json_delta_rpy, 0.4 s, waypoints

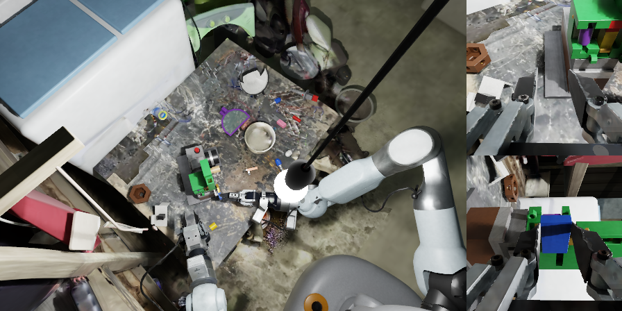R 613 -124 137, 89 46 -2, 3 -2 100, 27. L 673 -19 149, 66 -56 -50, -66 -75 -4, 27. Camera 483 17 1099, 17 -28 -94, -85 -53 0

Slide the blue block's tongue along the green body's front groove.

{"right": {"position": {"x": 4.7, "y": -3.5, "z": 1.0}, "rotation": {"roll": 0.0, "pitch": -0.1, "yaw": -0.1}, "grip": 0.00}, "left": {"position": {"x": 0.0, "y": 0.1, "z": 0.1}}}
